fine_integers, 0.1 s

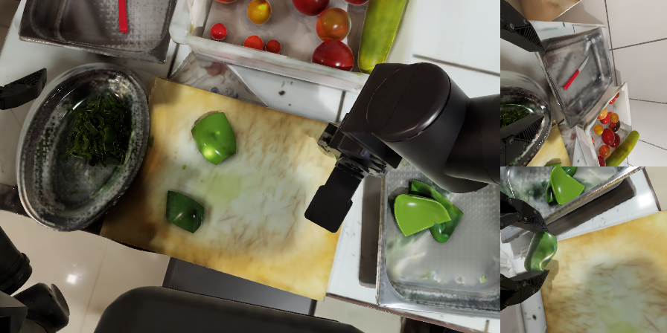R 363 -120 77, 14 -9 -99, 26 96 -6, 66. L 374 444 134, 76 -30 -58, -37 -93 1, 103. Camera 168 5 770, 19 5 -98, 27 -96 0
36319,-11969,7657,3809,29682,-1156,6594,37363,44374,13415,25969,-4890,13453,10300

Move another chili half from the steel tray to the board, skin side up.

36023,-10390,6424,3646,29462,-1409,6086,37363,44374,13415,25969,-4890,13453,10300
